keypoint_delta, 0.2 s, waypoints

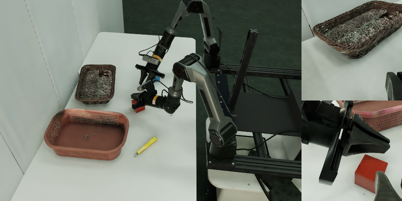R -29 847 1026, -45 48 -75, -86 0 51, 22. L -74 873 956, -77 30 56, 62 11 78, 4. Camera 968, 1 69 73, 100 -1 0

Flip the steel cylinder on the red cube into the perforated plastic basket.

R520489488491522518489522530 L478475475502492505506488515
